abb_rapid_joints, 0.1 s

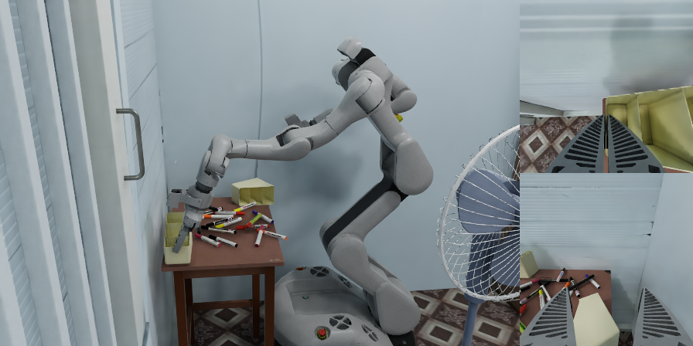R joints -129 3 8 -162 4 -17 6, 329 -254 236, 92 1 -40, 1 -100 0, 119. L joints 4 -7 -24 -58 67 68 -51, 690 321 68, 41 -1 -91, -3 -100 0, 2. Camera 559 1782 870, -10 -93 -34, -99 11 0
T_ROB_R: MoveAbsJ [-128.9,3.2,7.5,-162.2,4.3,-16.8,6.4], vmax, fine, tool0;
T_ROB_R: g_MoveTo 119.2;
T_ROB_L: MoveAbsJ [4.4,-7.3,-23.5,-58.1,67.4,67.6,-50.7], vmax, fine, tool0;
T_ROB_L: g_MoveTo 2.2;

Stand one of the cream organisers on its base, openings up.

T_ROB_R: g_MoveTo 119.0;
T_ROB_L: MoveAbsJ [4.5,-7.3,-23.7,-57.7,67.2,67.0,-50.5], vmax, fine, tool0;
T_ROB_L: g_MoveTo 24.2;
